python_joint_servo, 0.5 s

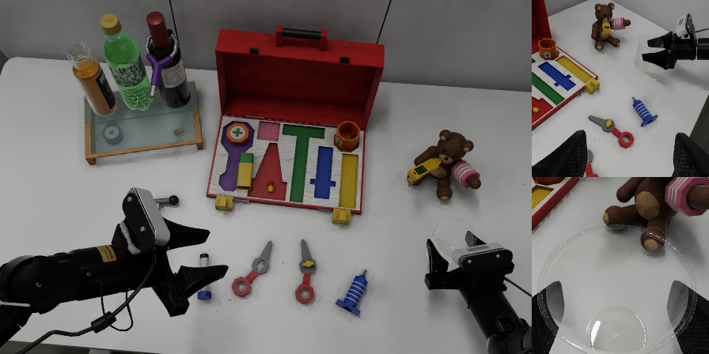R joints -26 106 -13 -42 -61 -2, 324 -313 68, 86 27 -44, 30 -95 0, 67. L joints -34 55 -42 -50 35 49, 197 72 288, 37 -77 -52, -81 -54 22, 54. Camera 4 -22 954, 42 4 -91, 10 -99 0
right.servo_j([-0.459, 1.846, -0.232, -0.725, -1.061, -0.028])
right.gripper.move(0.067)
left.servo_j([-0.593, 0.959, -0.725, -0.874, 0.607, 0.850])
left.gripper.move(0.054)

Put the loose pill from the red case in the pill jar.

right.servo_j([-0.459, 1.840, -0.224, -0.735, -1.060, -0.024])
right.gripper.move(0.088)
